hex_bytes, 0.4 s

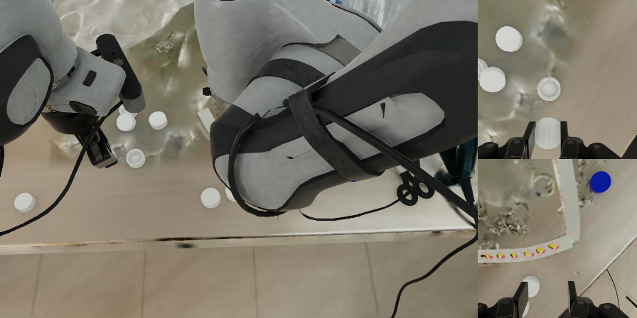R -28 613 307, 0 100 0, 65 0 -76, 45. L -275 638 362, 0 100 -1, 47 -1 -88, 29. Camera 700, -9 88 47, 99 10 0

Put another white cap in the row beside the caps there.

8008008008008008007DA5C07F280A800800800FFE
